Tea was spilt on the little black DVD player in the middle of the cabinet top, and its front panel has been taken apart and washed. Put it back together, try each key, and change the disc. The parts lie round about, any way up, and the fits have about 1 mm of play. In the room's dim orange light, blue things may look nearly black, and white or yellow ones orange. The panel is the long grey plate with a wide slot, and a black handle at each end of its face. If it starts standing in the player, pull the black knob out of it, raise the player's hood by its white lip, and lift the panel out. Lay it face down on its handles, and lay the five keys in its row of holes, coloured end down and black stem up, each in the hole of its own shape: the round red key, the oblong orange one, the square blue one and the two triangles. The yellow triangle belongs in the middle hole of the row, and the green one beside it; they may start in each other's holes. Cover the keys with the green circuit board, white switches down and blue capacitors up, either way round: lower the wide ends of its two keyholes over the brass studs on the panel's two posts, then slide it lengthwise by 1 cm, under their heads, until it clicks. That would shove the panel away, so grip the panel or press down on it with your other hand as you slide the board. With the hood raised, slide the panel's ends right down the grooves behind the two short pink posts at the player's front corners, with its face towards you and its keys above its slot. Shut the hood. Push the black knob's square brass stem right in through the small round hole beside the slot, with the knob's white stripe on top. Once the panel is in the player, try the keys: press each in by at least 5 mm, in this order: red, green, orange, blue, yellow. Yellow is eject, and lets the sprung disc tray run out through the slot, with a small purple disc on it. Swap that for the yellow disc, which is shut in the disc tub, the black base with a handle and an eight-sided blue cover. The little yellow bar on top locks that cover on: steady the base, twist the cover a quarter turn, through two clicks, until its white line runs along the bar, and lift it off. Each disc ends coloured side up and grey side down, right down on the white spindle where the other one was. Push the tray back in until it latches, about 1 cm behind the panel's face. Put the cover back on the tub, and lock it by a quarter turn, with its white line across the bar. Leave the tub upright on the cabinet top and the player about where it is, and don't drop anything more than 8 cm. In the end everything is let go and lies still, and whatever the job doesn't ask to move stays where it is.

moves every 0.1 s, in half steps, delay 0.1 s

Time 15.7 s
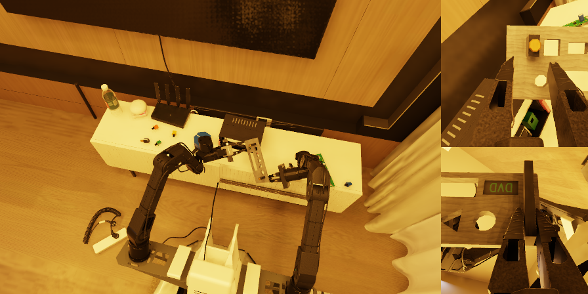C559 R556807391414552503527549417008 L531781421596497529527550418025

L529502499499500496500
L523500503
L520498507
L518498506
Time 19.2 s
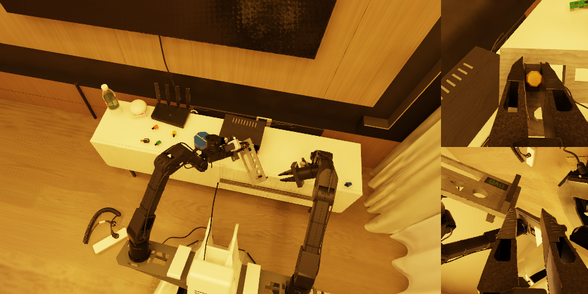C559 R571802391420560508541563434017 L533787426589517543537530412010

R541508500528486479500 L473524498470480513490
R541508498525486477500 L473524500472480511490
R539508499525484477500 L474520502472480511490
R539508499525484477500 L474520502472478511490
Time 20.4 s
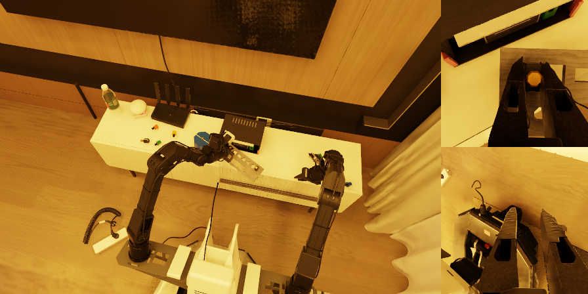C559 R592808391447583519584554497017 L515801429550563559577499436010

R539510499517478475500 L477524506480470509490
R539510499514478474500 L475528508482470511490
R539508499512476474500 L476528510482470511490
R539508499512474474500 L476532510484468510490
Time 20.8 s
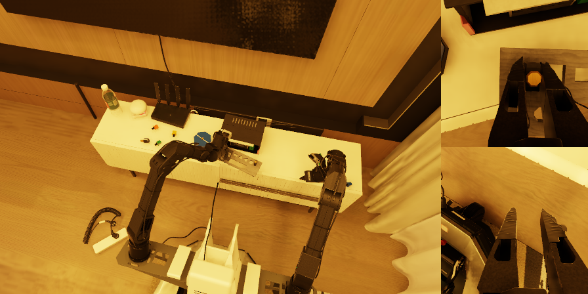C559 R599809392458588521591538518017 L509806431532574559589497455010

R541510500512476474500 L474532512484468510490
R539510499508476475500 L483548523487476507490
R536510497507478476500 L491560533491482506490
R526508498504486485500 L493552531495488505490
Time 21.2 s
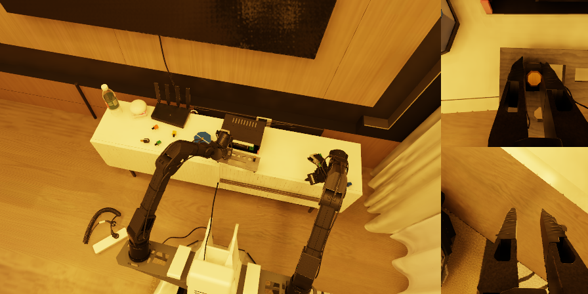C559 R606811392470593521590521538017 L506813434518581556596498472010

R531508499504482483500 L497538513497496503490
R537510499505476476500 L499524506
R541510500504474474500 L501520506
R539510501505472476500 L500524502
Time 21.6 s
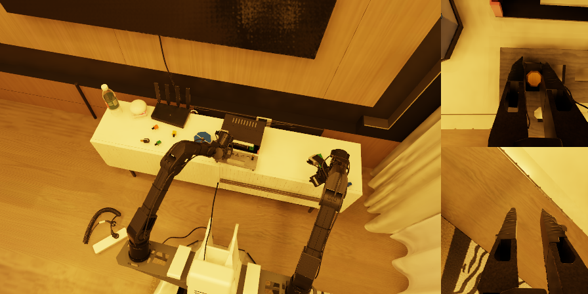C559 R611812392479595521585507553017 L505820437514582556597500476010

R541512500503472477500 L500522500
R541512498500474475500 L500516498
R541512500498474474500 L498512499
R539512501498472476500 L500512498
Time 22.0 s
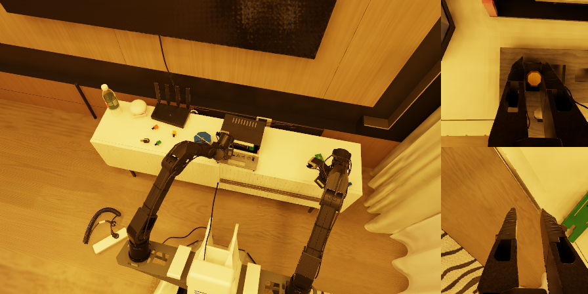C559 R618813392491598520571492570017 L506822437515582556597499476010

R539512501496472476500 L500512498
R541514498494472477500 L498510499
R541512498494472477500 L498510499
R541512498494472477500 L498510499
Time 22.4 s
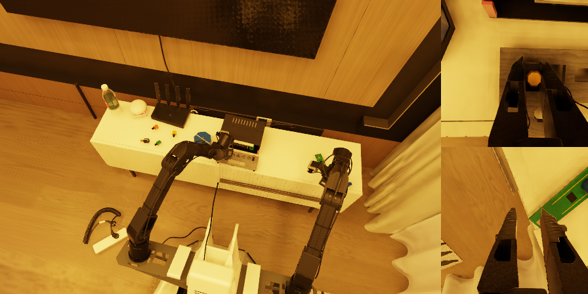C559 R625815393503598518552483584017 L506822438515581556597499476010

R541512498492472477500 L498510499
R539512499490472478500 L497510497
R539514499489472478500 L497510497
R539514499487472479500 L497508497
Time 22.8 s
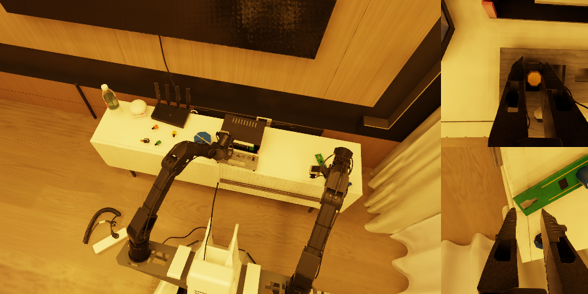C559 R632816393515598515529481594017 L506822438515581556597499476010

R539514499485474479500 L497508497
R538514497485474481500 L497508497
R538516497483472481500 L498508499
R540514496481474480500 L497508497
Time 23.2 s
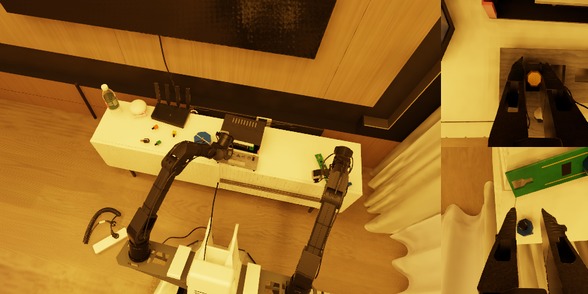C559 R639818394527596511506487599017 L506822438515581556597498476010

R538514497481474482500 L498506499
R538516497481474482500 L498506499
R536516495480476484500 L500506498
R532514496483482488500 L500506498
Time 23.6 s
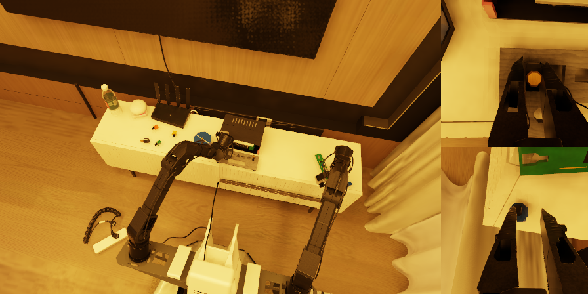C559 R646819394538592506485500599017 L506822438515581556597498476010

R526512496485486489500 L500506498
R517510494490492494500 L500506498
R515510494491494496500 L500506498
R517506496490490494500 L498506499
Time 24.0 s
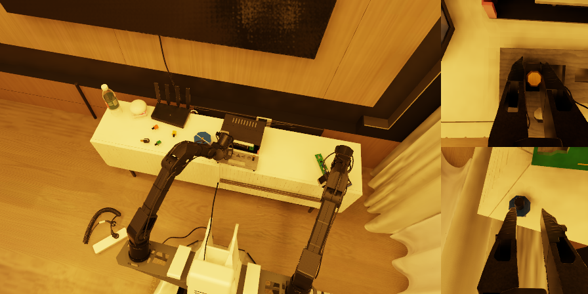C559 R649820394542591502476509597017 L506822438515581556597498476010

R522508497488490493500 L500506498
R521508495487490491500 L500506498
R517508496490492492500 L500506498
R509508496495496497500 L500504498
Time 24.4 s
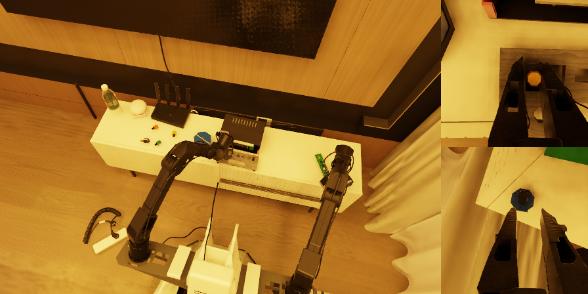C559 R652821394547588499469517594017 L506822438515581556597498476010

R505504497 L500504498
R505504497 L500506498
R505502497 L500506498
R505502495 L500504498
R503502495 L500504500
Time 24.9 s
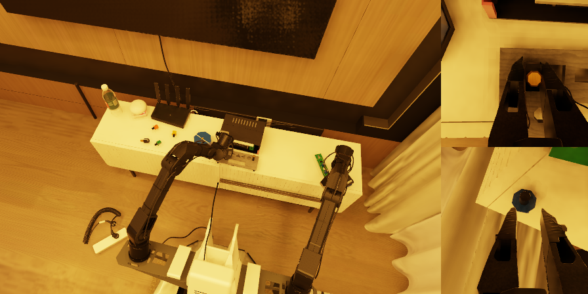C559 R653821394547588499468518593017 L506822438515581556597498476010

L500504500
L500504498
L500504498
L500504498
L500504498
L500504498
L500504498
R506516499 L500500500
R512532499 L500496500
R520544497 L500496500500500500514
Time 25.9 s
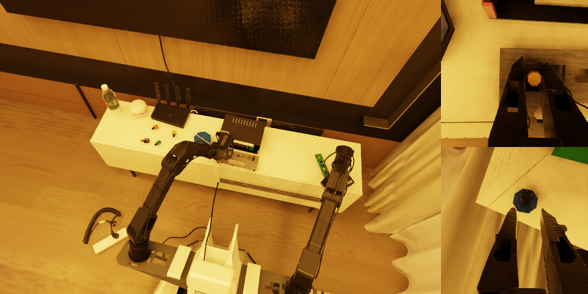C559 R654822394548588499468518593017 L506822438515581556597498476010

R522548497 L500496500500500500512
R516534498 L497480488500500502510
R506518501 L495460481
R501508504 L496452476
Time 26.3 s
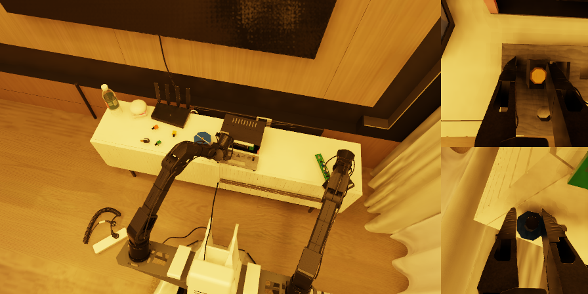C559 R657830392548588497468520593017 L505823437513582555597500476021

R501502504 L503456487
R501500504504500499482 L506456492505500495500
R499498504502500500482 L504460493503498495500
R498498500500500500490 L504460493
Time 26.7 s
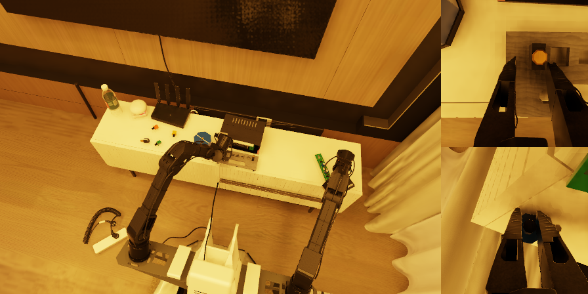C559 R658830393548588498468519593010 L504820433513583554597501476022

R499498502502500500491 L505458495505500497500
R499498504502500500491 L503458495505500497500
L504460493505500495500
L505460495505500495500
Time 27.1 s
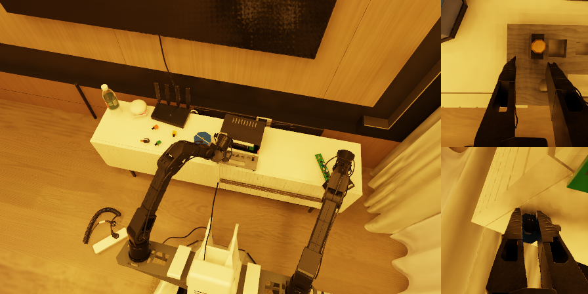C559 R658830393548588499468519593010 L503818432512583554597501477022

L505466497
L506470501
L505474503
L505474503
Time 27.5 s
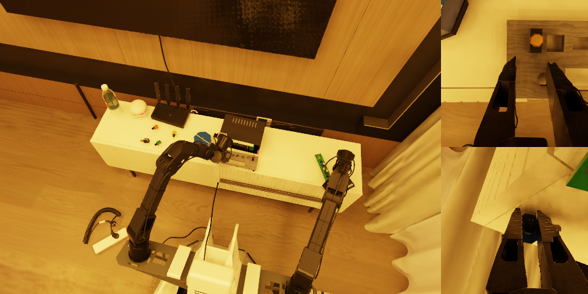C559 R658830393548588499468519593010 L503816431513583554597501476022

L505474503
L507472504
L505478503
L503488503
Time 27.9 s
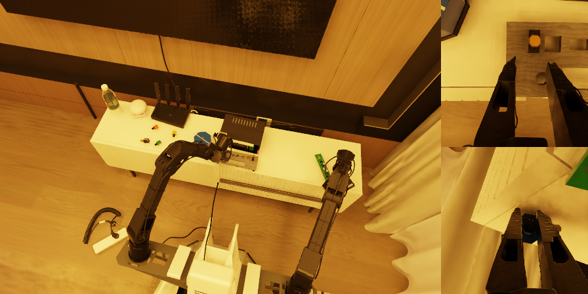C559 R658830393548588499468519593010 L503814430513582555597500476022

L500494502
hold
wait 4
R496472501500502502490 L486502503496488491500
R494440501502502501490 L472504505493478481500
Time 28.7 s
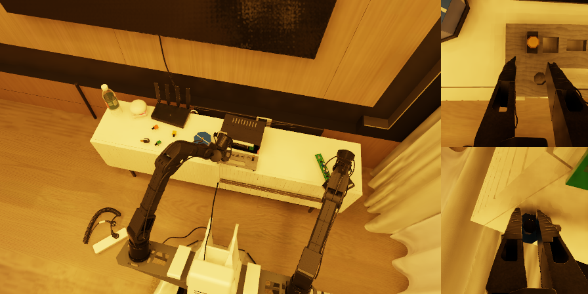C559 R657830393548588498468519593010 L503813431514582555598498478022

R497448505 L476502504495486487500
R477454514515508501490 L470508503495484489500
R450462516519514504490 L471508501494480483500
R451470512513510503490 L473508500493484487500
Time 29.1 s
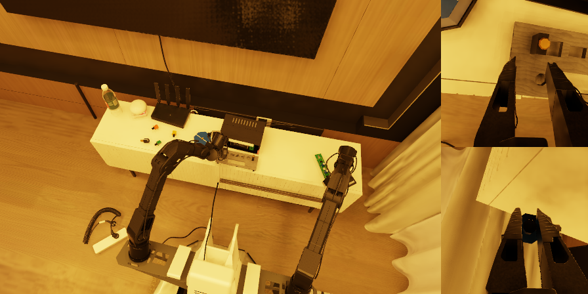C559 R655821394548588501473514595010 L500813431518582555598485491022

R443468518517510504490 L472506503493484487500
R435472520522516505490 L472506503492480483500
R442478514517512504490 L474506502495484487500
R439478519518512506490 L472506503495484487500
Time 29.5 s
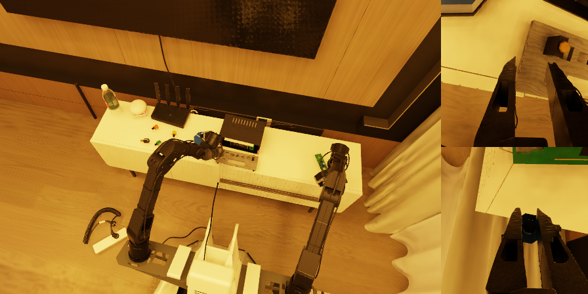C559 R644817397545589506483501599010 L495814431520583553597474504022

R432480518522518507490 L471508499491480481500
R444484516518512506490 L471506501493484487500
R438484517516512506490 L471506501491484488500
R432484518520518507490 L471506501490480484500
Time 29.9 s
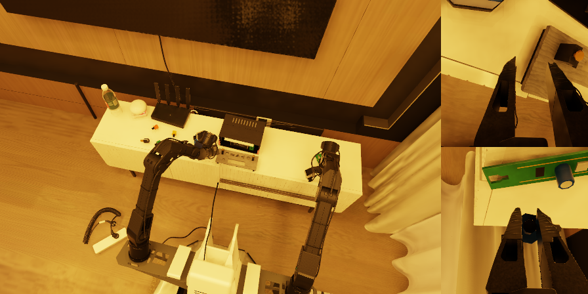C559 R633814400542590513495488599010 L491814431523583551592464517022

R442490516516512506490 L472506503493484487500
R438490515516510508490 L472506503493482487500
R434490518521518509490 L471506501490478484500
R444490514516512508490 L473506500493484489500
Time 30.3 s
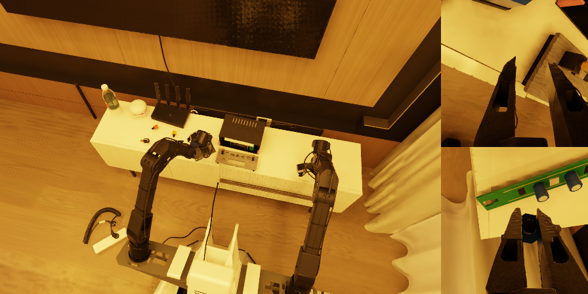C559 R623813403540590520508475597010 L487815432525583550584456531022

R440490516516510508490 L472506503493484487500
R432490518521518511490 L471506501489480482500
R442494514514512509490 L471506501491484488500
R438494515515510511490 L471506501491484490500
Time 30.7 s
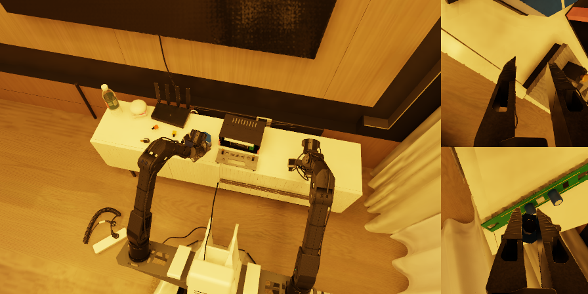C559 R611811407536589527521464591010 L482815432528583548574450544022

R432494516519518512490 L471506501490478484500
R444494514514512509490 L472506503491482488500
R438494515515510511490 L471506501491484490500
R432494516518518514490 L471506501488480486500
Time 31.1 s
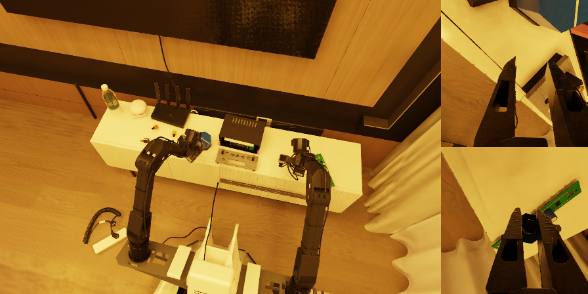C559 R600810410533588533533456584010 L478816432530583546563446556022

R443496512513512511490 L473506500491484488500
R437498513513510511490 L471504501491484488500
R432500516518516514490 L469506501488478484500
R442502514513512513490 L472506503491482490500
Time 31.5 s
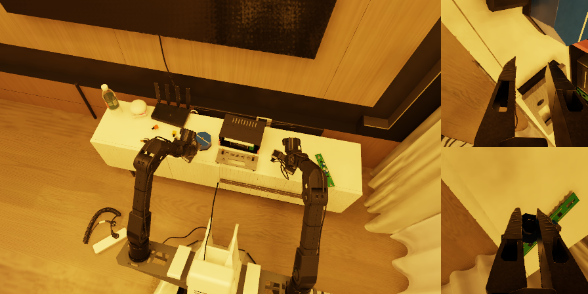C559 R590809413530587539547450573010 L473816432533583544549445567022

R437502513512510514490 L473506500489484490500
R434500516516516515490 L471506499486480485500
R442500514513512513490 L471504501489482490500
R436500515513510513490 L471506499489482490500
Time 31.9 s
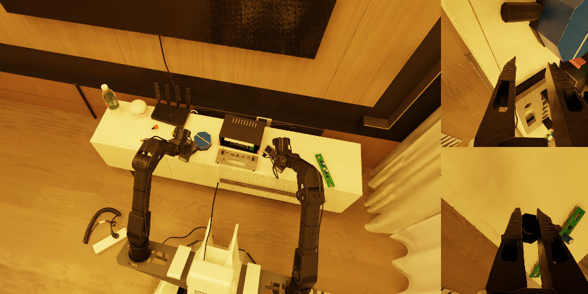C559 R578808416526585546559448562010 L469817433535583543534446577022

R432500516514516517490 L470506497486480485500
R440502515512512514490 L471508499489484490500
R438502515512510514490 L469508501487482491500
R430502519515516519490 L471508499485478487500
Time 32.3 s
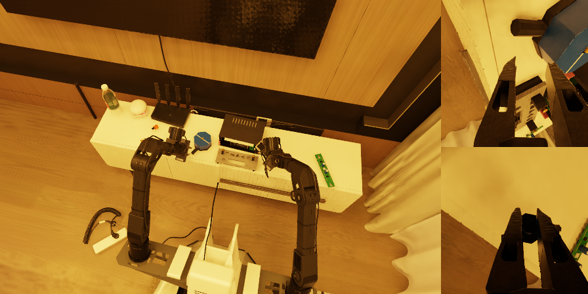C559 R568808419523583551570450550010 L464817433537583541520449584022

R440502515512510516490 L471508501489484490500
R437504513512510514490 L473508500489484490500
R432502516515516519490 L469508499485478487500
R440502515512510516490 L473508500487484491500
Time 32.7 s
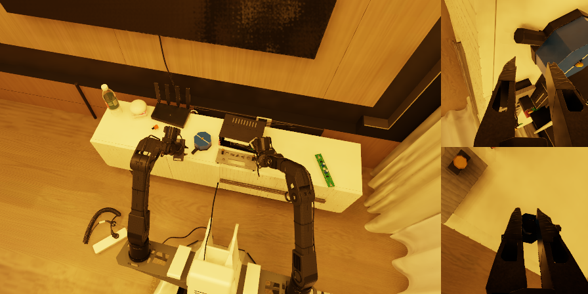C559 R557807422519580557581454537010 L460818434540583539504456589022

R437506513510510516490 L471510501487484491500
R432506516513516520490 L471508499485478487500
R440506515512510516490 L471506501487482491500
R435508512510508516490 L474506502487484491500
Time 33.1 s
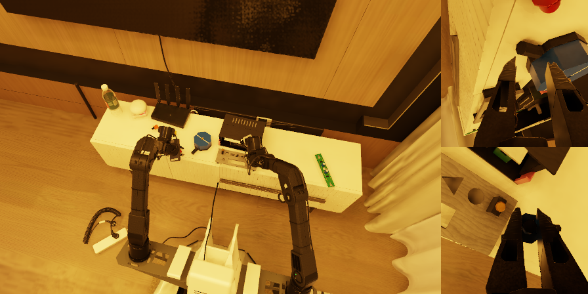C559 R545807426515577562589462525010 L455819433541583537489465593022

R432508516511514522490 L470506503485478487500
R440506515511510518490 L472506503487482491500
R437512513510510516490 L472506503487484491500
R431514514511514520490 L472506503485480487500
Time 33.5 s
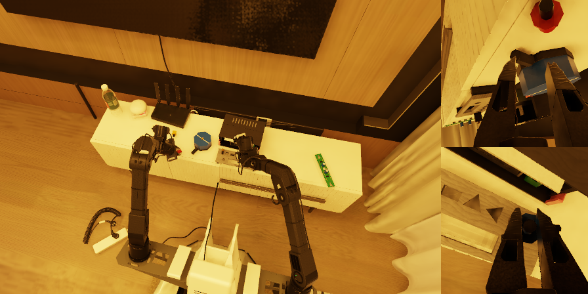C559 R535807429511573567595473514010 L451819434544583534475474593022

R439512513509510519490 L472506503487482491500
R439516511508508517490 L473506500487484491500
R441518512509510519490 L475504500487482491500
R441518510509508519490 L474506502488482493500
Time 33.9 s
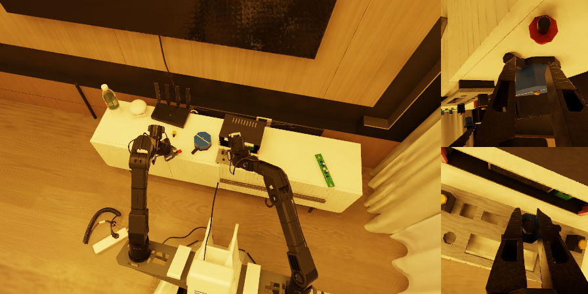C559 R524808432508569572599485504010 L446820434546583532462485591022

R460516504504504509490 L484504502493490496500
R470520503502502508490 L486504501493492496500
R476520504502504508490 L485504499492492494500
R476522504504504507490 L484504502493492496500
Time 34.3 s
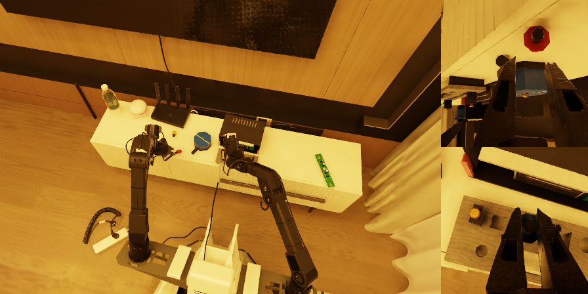C559 R517810434505567574600493499010 L444820434547583531455492589022

R478522501501502506490 L486504501493492498500
R479520499501502506490 L490502500495494497500
R484514502 L490504500495494497500
R482514500501500504490 L490504500495494497500
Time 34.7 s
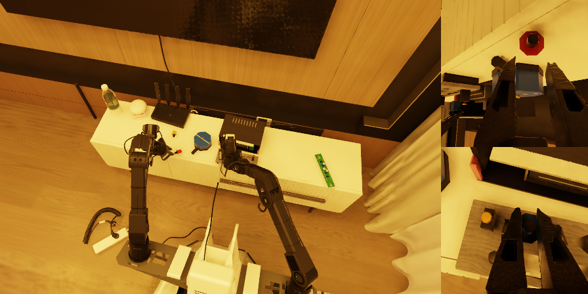C559 R514813435504566575600497497010 L442820434547583530451496587022

R482514500501502506490 L490504500495494497500
R484514500 L492502500495496497500
R489510498 L494502499
R493504498 L496502499
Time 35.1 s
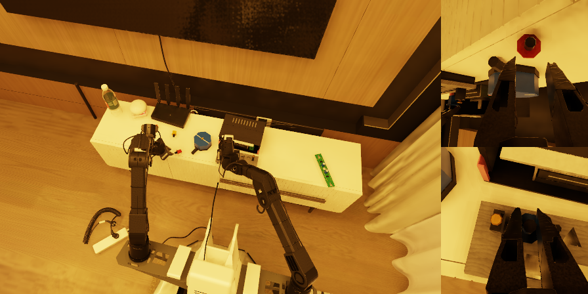C559 R512815435504565576600500495010 L441821434548583530448499585022

R495502497 L498502499
R495502497
R496502499
hold
hold
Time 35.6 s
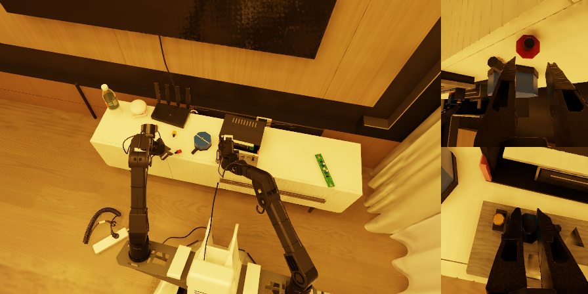C559 R511815435503565576600500495010 L440821434548583530448500585022

hold
hold
R500506500 L507514504
R500512502498500500490 L512524507
R502514501 L514524507
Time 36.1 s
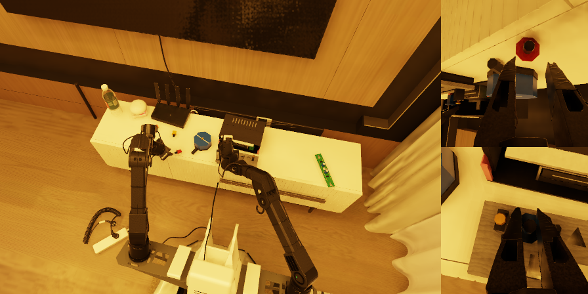C559 R511815435503565576600500496010 L440822435548583529447500585022

R502510501 L516518506
R502508501 L514514507
R502504501 L512514507
R502504501 L510514506
